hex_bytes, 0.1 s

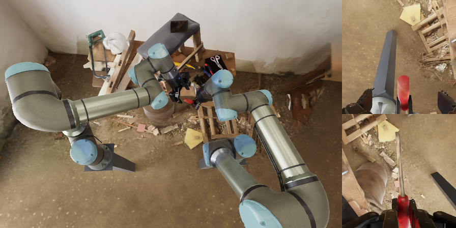R 138 877 406, -24 97 10, -39 0 -92, 17. L 83 847 432, 44 87 -23, 46 0 89, 88. Camera 1092, 1 93 36, 100 -1 0

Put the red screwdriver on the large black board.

800800800800800800FFF92183E80A7847F0756002
